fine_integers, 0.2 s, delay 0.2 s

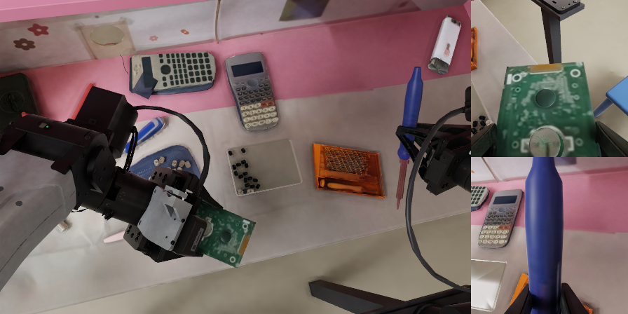R 298 -285 160, 77 25 -59, 15 -97 -20, 20. L 232 31 115, -45 -74 -51, -82 56 -9, 66. Camera 203 42 582, 24 -16 -96, -21 -97 10
29845,-28512,15997,-25924,-724,-12700,1990,23157,3103,11473,9648,-19532,6682,6565

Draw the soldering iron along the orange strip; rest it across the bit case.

27296,-22950,18139,-23314,-2362,-14351,30,23148,3101,11485,9642,-19538,6689,2498
